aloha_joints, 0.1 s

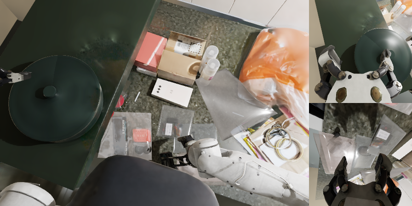R joints 11 -43 -27 -128 -41 -28 56, 293 -107 89, 13 19 -97, 85 49 21, 87. L joints 114 -31 -162 -116 -8 -17 -80, 352 457 417, 75 -30 -58, -35 -94 3, 120. Camera 184 -8 987, 27 8 -96, 29 -96 0
[1.984, -0.545, -2.828, -2.027, -0.140, -0.302, -1.403, 1.00, 0.188, -0.754, -0.478, -2.226, -0.718, -0.487, 0.978, 0.73]

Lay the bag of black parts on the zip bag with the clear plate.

[1.984, -0.545, -2.828, -2.027, -0.140, -0.302, -1.403, 1.00, 0.345, -0.653, -0.630, -2.303, -0.559, -0.434, 0.983, 0.73]
